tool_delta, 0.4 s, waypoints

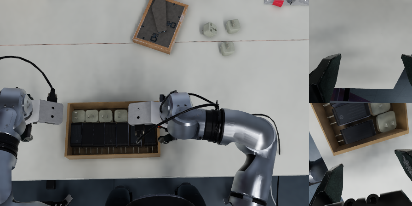R 20 804 210, -16 99 2, 0 -3 100, 72. L -312 804 214, -16 99 0, 2 1 -100, 72. Camera 917, 0 95 31, 100 0 0

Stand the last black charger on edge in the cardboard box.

R491496489502501499499 L500500500500500500499
